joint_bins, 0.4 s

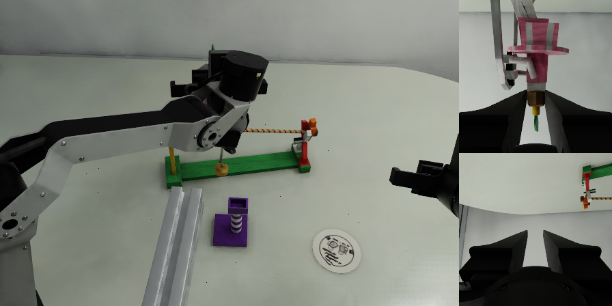R joints -8 42 45 -38 -1 0, 259 -327 268, 81 -12 -57, 15 99 0, 22. L joints -46 108 85 2 -59 -13, 453 41 302, 95 25 -19, -24 97 9, 20. Camera -122 -37 708, 66 5 -75, 8 -100 0

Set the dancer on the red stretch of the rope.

128 128 128 128 128 128 65 128 129 125 129 129 125 0
